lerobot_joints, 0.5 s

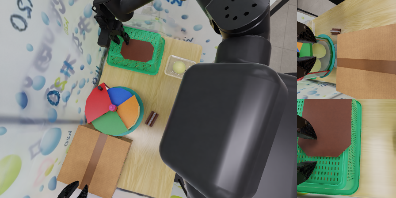R joints -57 -56 80 -77 7 19 74, 414 -395 139, -20 -1 -98, 98 5 -20, 46. L joints -66 90 -71 -116 -146 -12 74, 335 296 380, -11 -56 -82, 99 -11 -6, 27. Camera 156 19 973, 4 -15 -99, -97 -25 0
{"right_j1.pos": -56.8, "right_j2.pos": -55.7, "right_j3.pos": 80.1, "right_j4.pos": -77.5, "right_j5.pos": 7.0, "right_j6.pos": 18.8, "right_j7.pos": 74.0, "right_grip.pos": 43, "left_j1.pos": -66.1, "left_j2.pos": 90.2, "left_j3.pos": -71.2, "left_j4.pos": -115.7, "left_j5.pos": -145.9, "left_j6.pos": -12.4, "left_j7.pos": 74.0, "left_grip.pos": 26}

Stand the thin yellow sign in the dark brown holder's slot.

{"right_j1.pos": -55.8, "right_j2.pos": -54.5, "right_j3.pos": 80.5, "right_j4.pos": -75.7, "right_j5.pos": 7.0, "right_j6.pos": 18.1, "right_j7.pos": 72.7, "right_grip.pos": 44, "left_j1.pos": -66.1, "left_j2.pos": 90.2, "left_j3.pos": -71.2, "left_j4.pos": -115.7, "left_j5.pos": -145.9, "left_j6.pos": -12.4, "left_j7.pos": 74.0, "left_grip.pos": 26}
